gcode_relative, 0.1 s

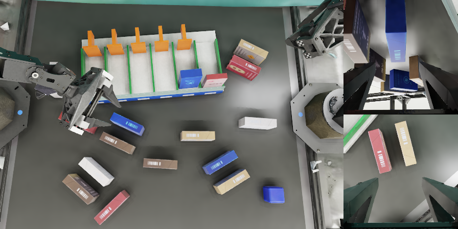R 154 -295 215, 29 33 -90, 75 -67 0, 44. L -15 129 96, -22 -53 -82, 91 -41 2, 43. Camera -137 -3 677, 21 -3 -98, 1 -100 4

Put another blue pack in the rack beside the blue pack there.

T1 G91 G1 X0.0 Y0.0 Z0.0 A0.0 B0.0 C0.0 S43.1
T2 G91 G1 X0.0 Y0.0 Z0.0 A0.0 B0.0 C0.0 S43.0
